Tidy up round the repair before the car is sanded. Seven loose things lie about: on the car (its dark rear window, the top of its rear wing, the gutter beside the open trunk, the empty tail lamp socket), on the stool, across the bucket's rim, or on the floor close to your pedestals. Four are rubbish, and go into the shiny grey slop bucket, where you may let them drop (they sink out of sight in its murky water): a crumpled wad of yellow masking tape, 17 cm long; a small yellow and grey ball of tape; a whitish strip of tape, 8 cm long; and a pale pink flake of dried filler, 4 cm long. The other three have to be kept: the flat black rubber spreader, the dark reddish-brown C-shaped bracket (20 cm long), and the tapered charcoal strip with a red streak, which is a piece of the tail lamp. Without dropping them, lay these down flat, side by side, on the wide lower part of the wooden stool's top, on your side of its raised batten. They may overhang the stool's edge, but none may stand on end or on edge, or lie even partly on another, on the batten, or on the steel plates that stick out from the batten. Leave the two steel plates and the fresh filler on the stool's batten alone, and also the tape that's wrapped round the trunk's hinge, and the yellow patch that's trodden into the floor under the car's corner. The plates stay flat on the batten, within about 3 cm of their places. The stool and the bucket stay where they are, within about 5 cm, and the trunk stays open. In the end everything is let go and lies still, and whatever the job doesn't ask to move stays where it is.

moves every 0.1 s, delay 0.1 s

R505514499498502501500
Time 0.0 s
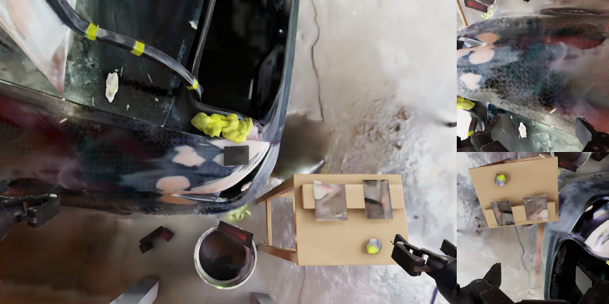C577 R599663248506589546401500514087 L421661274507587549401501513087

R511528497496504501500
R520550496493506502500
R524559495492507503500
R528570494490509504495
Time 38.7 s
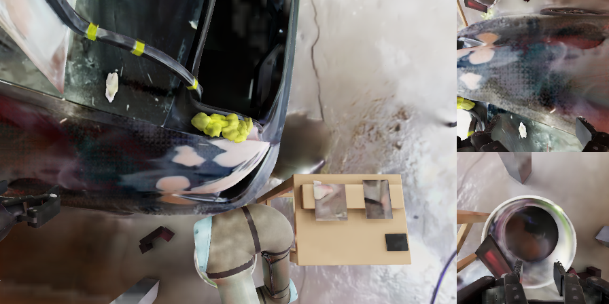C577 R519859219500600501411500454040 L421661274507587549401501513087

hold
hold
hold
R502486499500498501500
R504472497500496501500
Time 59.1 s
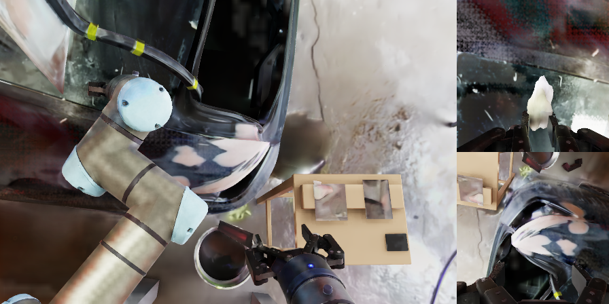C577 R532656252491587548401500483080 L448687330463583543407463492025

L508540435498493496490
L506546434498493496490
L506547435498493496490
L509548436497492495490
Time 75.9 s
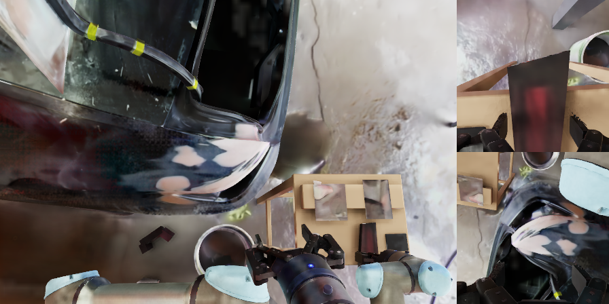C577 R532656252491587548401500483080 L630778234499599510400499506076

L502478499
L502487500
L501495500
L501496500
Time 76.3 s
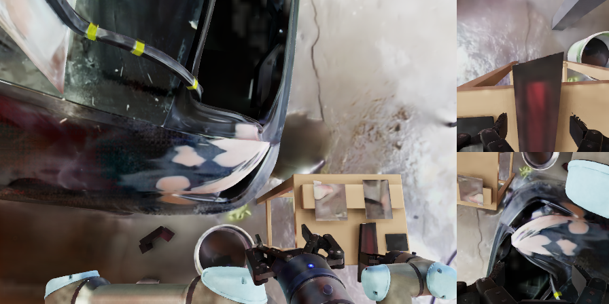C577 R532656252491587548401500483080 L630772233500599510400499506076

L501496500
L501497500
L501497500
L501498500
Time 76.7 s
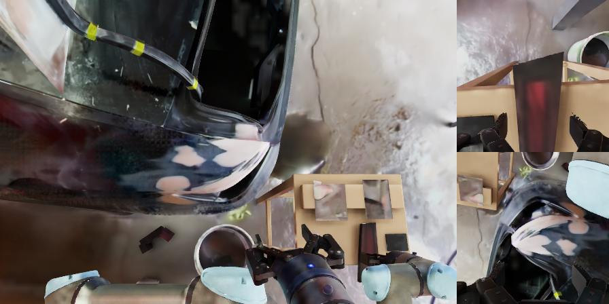C577 R532656252491587548401500483080 L630772233500599510400499506076

hold
hold
hold
L490489499499502500500
L481478499499505500500
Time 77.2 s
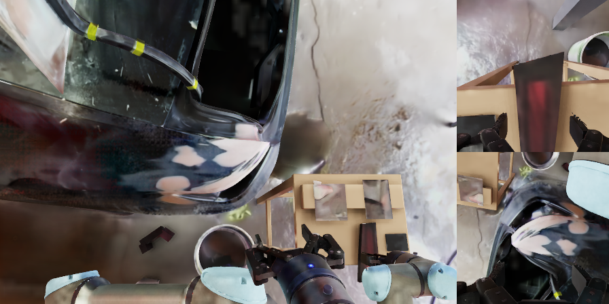C577 R532656252491587548401500483080 L630771233500599510400499506076

L456475500499507500500
L440480503499507500500
L422487503499506500500
L421489503499506500500
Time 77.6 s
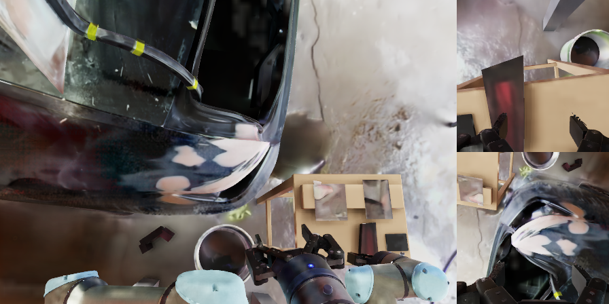C577 R532656252491587548401500483080 L614763233501600509401499514076

L417498503499507501500
L418503504498508501500
L420516505498509500500
L422525505498509500500
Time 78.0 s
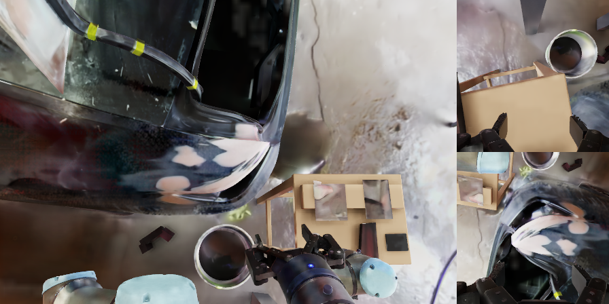C577 R532656252491587548401500483080 L585763235501600507403499523076

L426536505499509500500
L429542505499508501500
L433549505499507501496
L435553505498507501500
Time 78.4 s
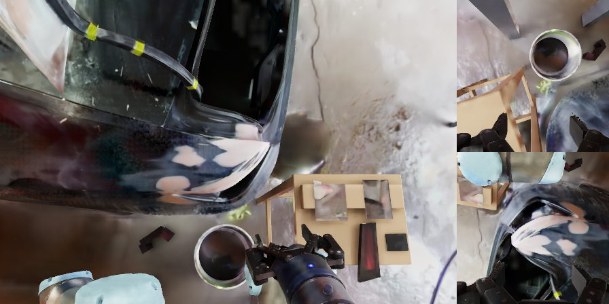C577 R532656252491587548401500483080 L556777237501600505406499534076

L439558505498506500495
L441561505498506501500
L444564505499506501500
L445565505499506501500
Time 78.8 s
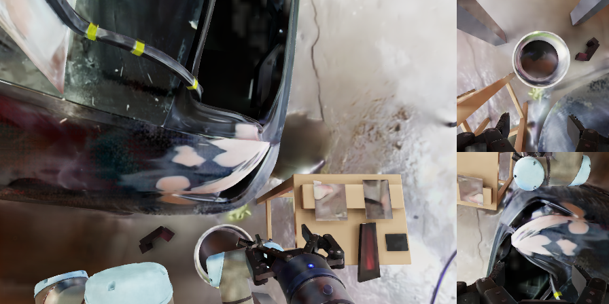C577 R532656252491587548401500483080 L537795239501600503409500540071

L446568504499506501500
L447568503499506501500
L448568502499506501500
L448568502499506501500
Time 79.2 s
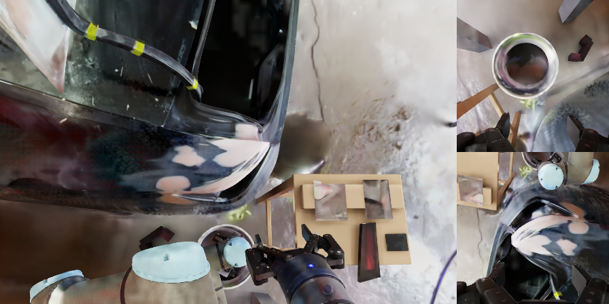C577 R532656252491587548401500483080 L519819241501600502412500547071

L449569500498506501500
L449570499498507501500
L450570496498507501500
L452571496499508501500
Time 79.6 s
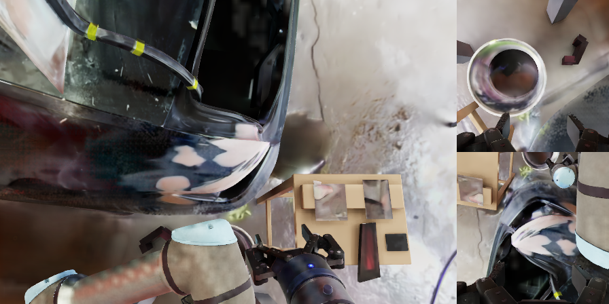C577 R532656252491587548401500483080 L499846242500600500417500555071

L454572493498508502500
L455572492497508502500
L457572488497508502500
L459573486497509502500
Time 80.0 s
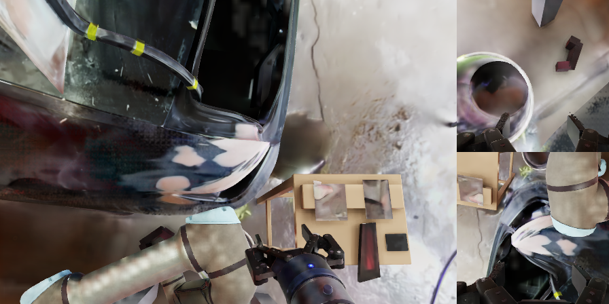C577 R532656252491587548401500483080 L486869240499600498422500562071

L462575484498508502500
L464575485497508502500
L467576485498507501500
L470576486497507501500
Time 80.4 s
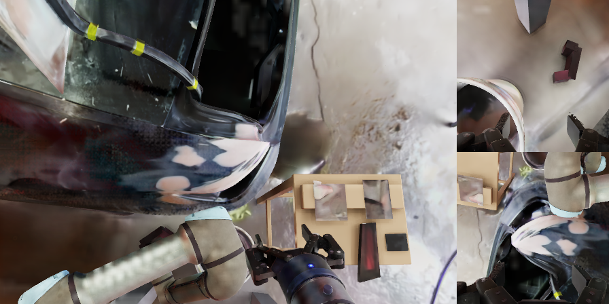C577 R532656252491587548401500483080 L472898234496600495430501571071

L474575487498507502500
L477571489497507502500
L481570490498507502500
L483570491498507502500
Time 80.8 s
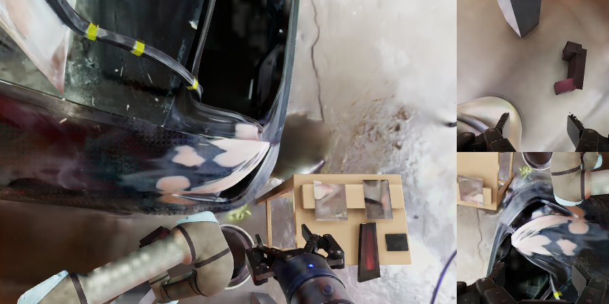C577 R532656252491587548401500483080 L465922231495600493435502576071

L485572491498506502500
L486571493498506502500
L483571495497506501500
L479570497498506502500
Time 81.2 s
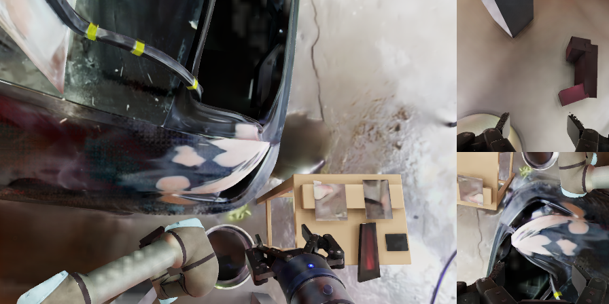C577 R532656252491587548401500483080 L461947229492599491441502581071

L473562501498505501500
L469553504499505502500
L462539510499503501500
L459530513
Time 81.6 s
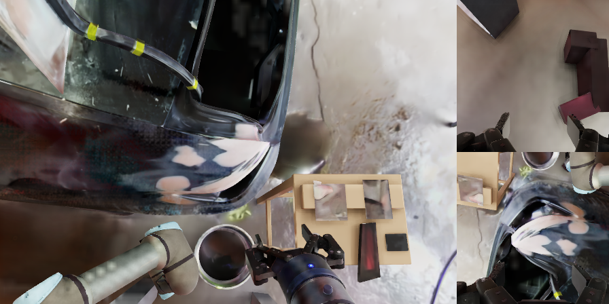C577 R532656252491587548401500483080 L452970231490599490447503585071

L457521517
L458518518
L464514517
L468513515
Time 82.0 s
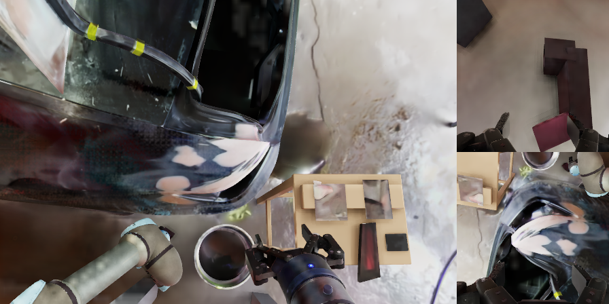C577 R532656252491587548401500483080 L440976238490599490447503585071

L473510514
L473510514
L475509514
L475509514
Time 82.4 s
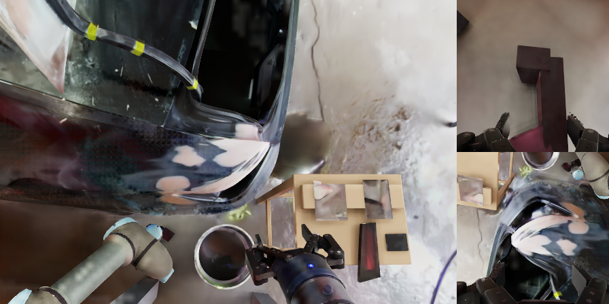C577 R532656252491587548401500483080 L431980244490599490447503585071

L484505508
L491502502
L498501497
L498501498
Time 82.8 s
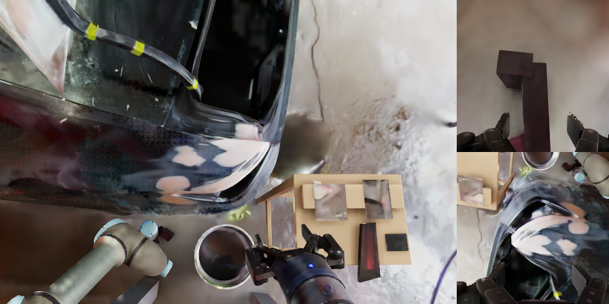C577 R532656252491587548401500483080 L426981248490599490447503585071

L498501498
L497501496
L498500497
L499500498
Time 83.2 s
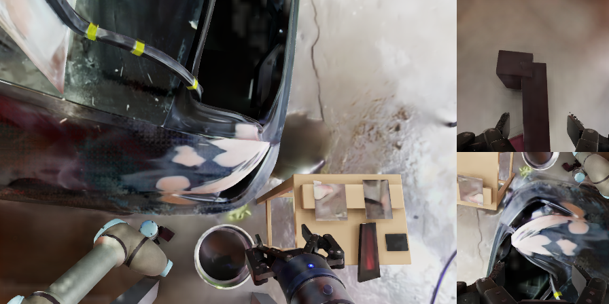C577 R532656252491587548401500483080 L426982247490599490447503585071

hold
hold
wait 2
L500508499500498500500
L499516497500496500500
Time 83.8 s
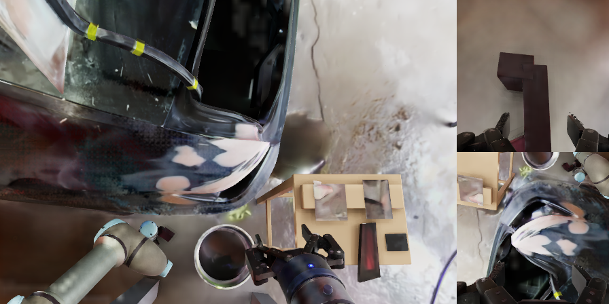C577 R532656252491587548401500483080 L426982247490599490447503585071

L498521495500496500500
L497519494499497500500
L498517495
L498517496
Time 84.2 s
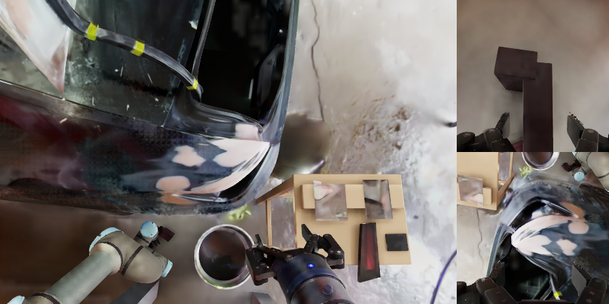C577 R532656252491587548401500483080 L426989246490599489443503582071

L498514497
L499511498
L498506497500500500460
L499504497500500500460
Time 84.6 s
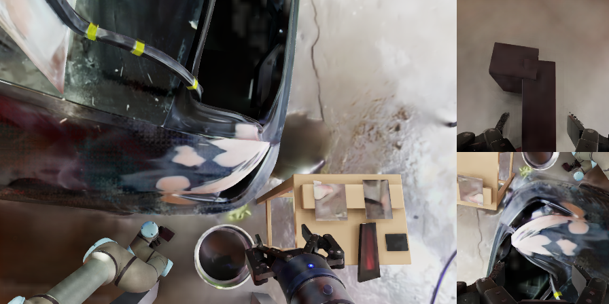C577 R532656252491587548401500483080 L425993246490599489443503582069

L499502498500500500460
L500501499500500500460
L499500498500500500460
L498497497500500500460
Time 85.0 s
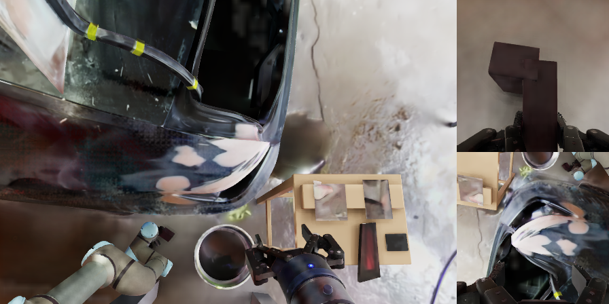C577 R532656252491587548401500483080 L425993246491599490443503582040

L498495497499500500460
L500493500
L503490502
L503487500
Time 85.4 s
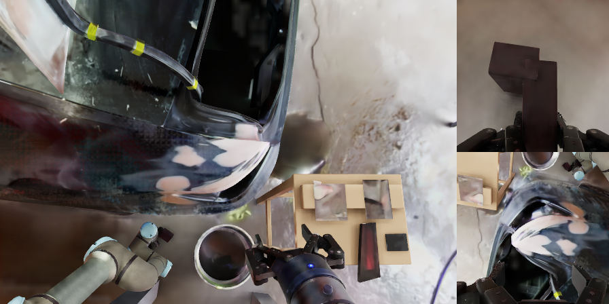C577 R532656252491587548401500483080 L425992245490599489443504582039

L506480498
L508475497
L507481498
L503492500
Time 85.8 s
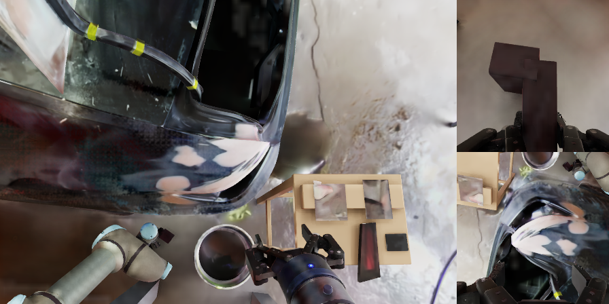C577 R532656252491587548401500483080 L426985244490599489443504582039

hold
hold
L499500498
hold
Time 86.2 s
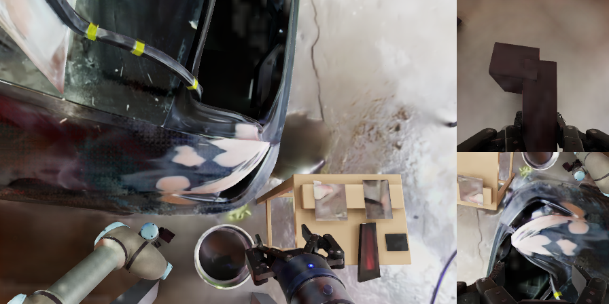C577 R532656252491587548401500483080 L427984244491599489443504582039

hold
hold
hold
L511496492501495502490
L521491483501490504490
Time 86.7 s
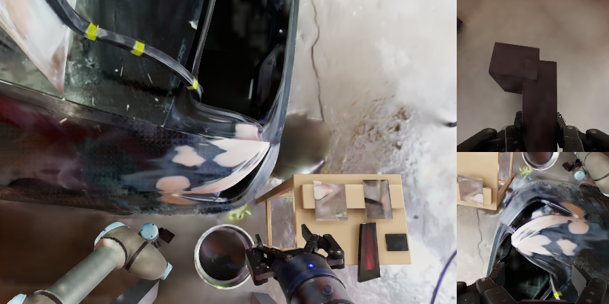C577 R532656252491587548401500483080 L427984244490599489443504582039

L531485477501485505490
L534482480501484505490
L538475479502481505490
L542469478502478507490
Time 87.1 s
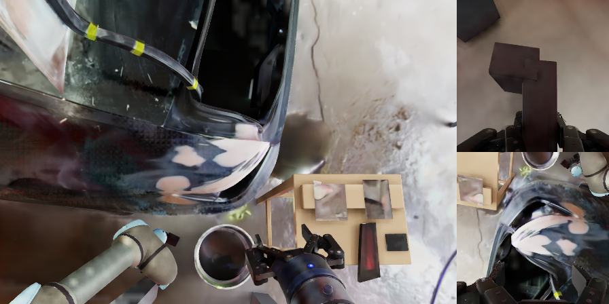C577 R532656252491587548401500483080 L438978234486598488427498568039

L538455480503475507490
L534446484503474508490
L524433490504476506490
L520428493505479505490
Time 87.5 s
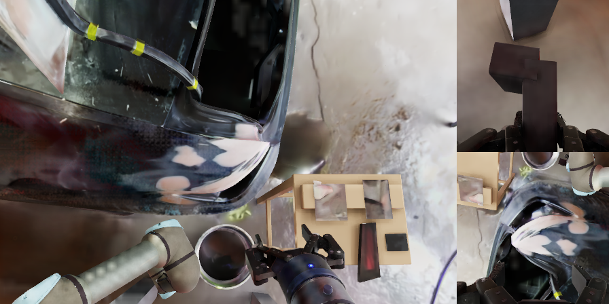C577 R532656252491587548401500483080 L450960227481597486410488542039

L513424496505481504490
L510424497505482505490
L509423499505480505490
L510423499505478506490
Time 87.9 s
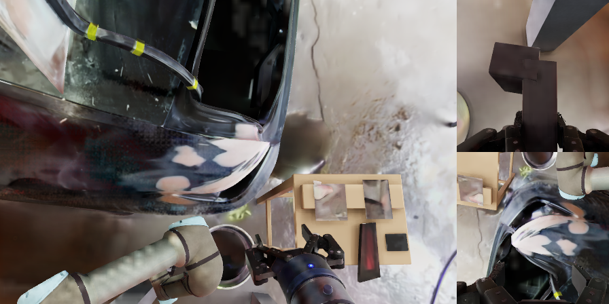C577 R532656252491587548401500483080 L453932226478597487404480519039

L514423500505477506490
L517424500505478506490
L522423501505480503490
L525424501504481500490
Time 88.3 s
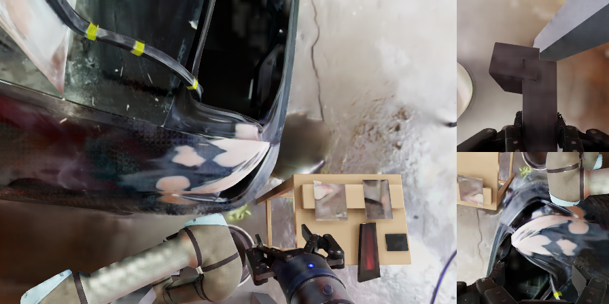C577 R532656252491587548401500483080 L458904225474596486404473490039

L530423502503483498490
L532424502503484497490
L535424503503485497490
L537425504503485497490
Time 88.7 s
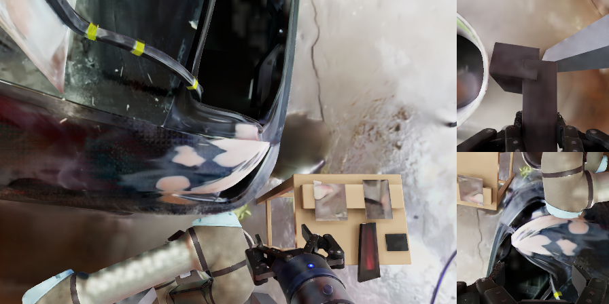C577 R532656252491587548401500483080 L467880226479597485407476472039

L540426504503485497490
L541426504503485497490
L542428504503485496490
L543428505502485496490
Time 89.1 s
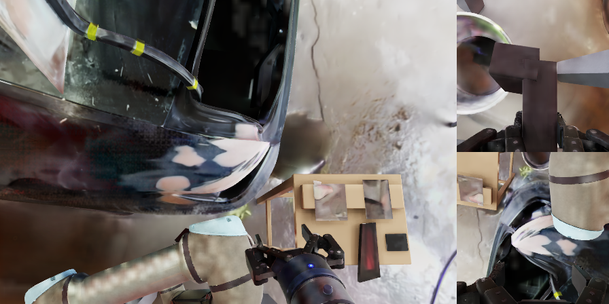C577 R532656252491587548401500483080 L482851227486598486414481452039

L544429505503484497490
L544429505503484497490
L545429505503484497490
L545429506503484496490
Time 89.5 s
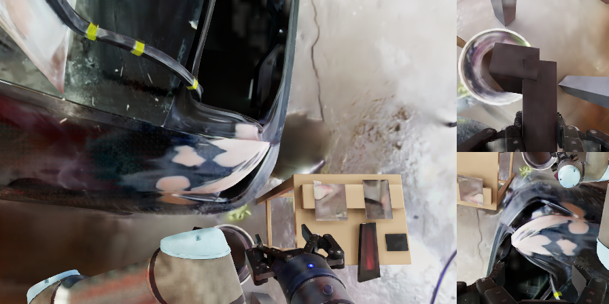C577 R532656252491587548401500483080 L498826228493599487425486436039

L547429505503484496490
L548430506503484496490
L548431506503485496490
L549431507503484497490
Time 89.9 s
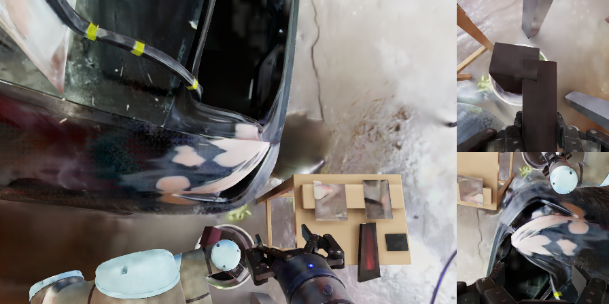C577 R532656252491587548401500483080 L512804230499599489437491423039

L551432506503485497490
L553433506502486497490
L556436506502486496490
L559439506503485496490
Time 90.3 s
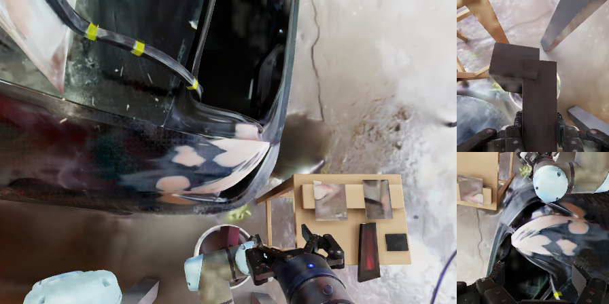C577 R532656252491587548401500483080 L532777232504600492454495412039

L565445506503483496490
L568450505503483496490
L574462505503481496490
L577473504504481496490
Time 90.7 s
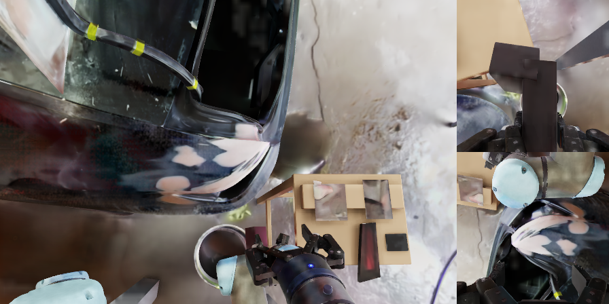C577 R532656252491587548401500483080 L553761233510599497471500404039

L580485504504482497490
L580491504503484497490
L566506503502487498490
L554516502502489497490
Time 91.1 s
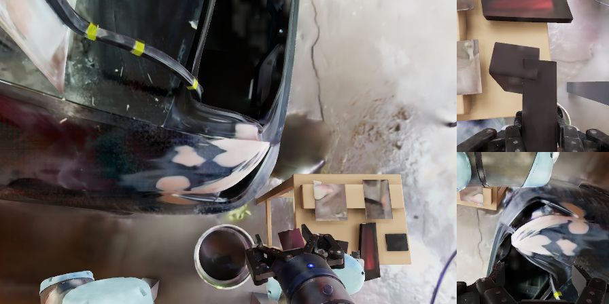C577 R532656252491587548401500483080 L581755234514599504492505400039

L528531501501494499490
L515536500
L502533500
L501525500
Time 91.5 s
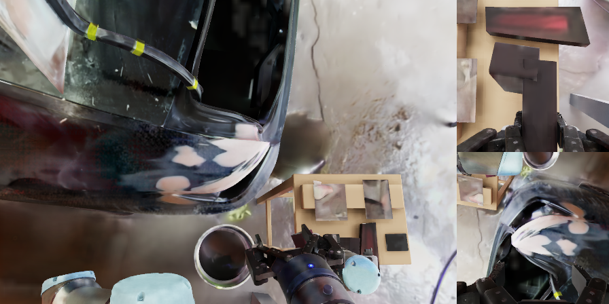C577 R532656252491587548401500483080 L591766235515599506500506400039

L501516500
L500515500
L500509500
L500505500
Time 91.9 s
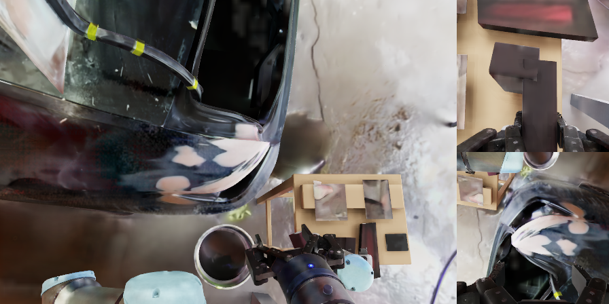C577 R532656252491587548401500483080 L591772235515599506500506400039

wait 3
L500501500
L500502500
L500502500500500500516
L500502500500500500516
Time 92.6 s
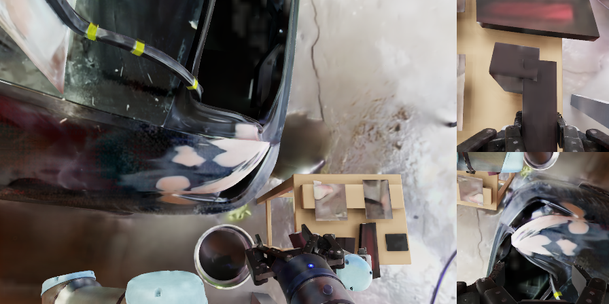C577 R532656252491587548401500483080 L592773235515599506500506400039

L500502500500500500516
L499502500500500500510
hold
hold
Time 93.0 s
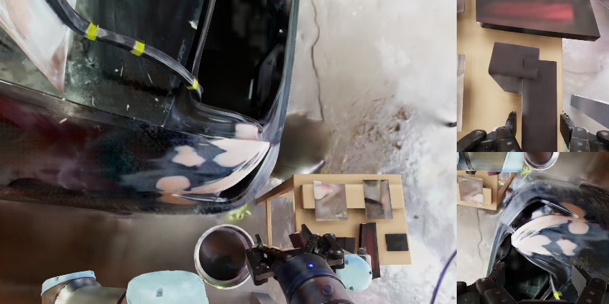C577 R532656252491587548401500483080 L592773235515599506500506400055

hold
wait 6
L500487500
L499475499
L499460498
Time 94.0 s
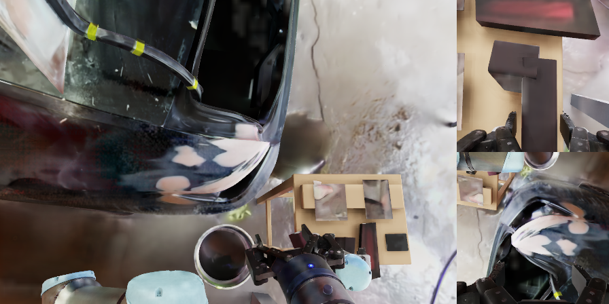C577 R532656252491587548401500483080 L591772235515599506500506400055

L500453497
L501446495500500499515
L501443494500500499515
L502444493500500500524
